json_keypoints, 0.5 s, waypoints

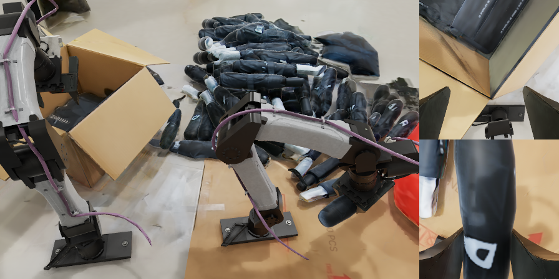R -24 -457 135, 20 -42 -89, -89 -45 1, 47. L 271 273 312, 48 -1 -88, 0 -100 2, 87. Camera -421 -35 802, 71 -9 -70, -13 -99 0
{"right": {"points": [-48.7, -406.9, 241.3, 5.6, -442.0, 134.7, -54.5, -472.4, 135.4]}, "left": {"points": [212.7, 274.1, 416.6, 270.8, 219.0, 312.4, 270.6, 326.0, 310.7]}}

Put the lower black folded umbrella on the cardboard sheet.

{"right": {"points": [-68.5, -389.9, 134.5, -19.7, -428.1, 31.1, -38.9, -439.7, 28.8]}, "left": {"points": [212.8, 274.1, 416.6, 270.8, 219.0, 312.4, 270.6, 326.0, 310.7]}}
